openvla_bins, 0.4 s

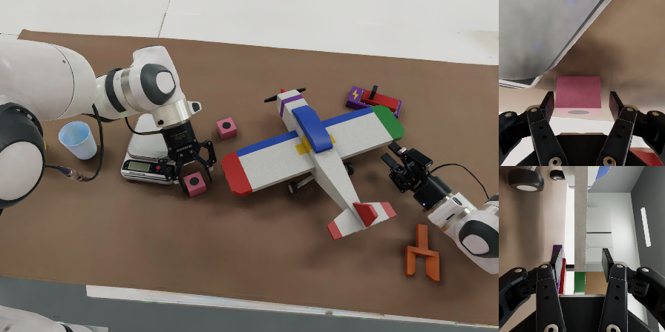R 352 -35 915, -58 -72 39, 2 -49 -87, 50. L -134 47 933, 28 91 30, 91 -35 23, 69. Camera 856, 2 -49 -87

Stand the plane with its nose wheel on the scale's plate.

128 128 128 128 128 128 144 127 126 128 128 128 128 199
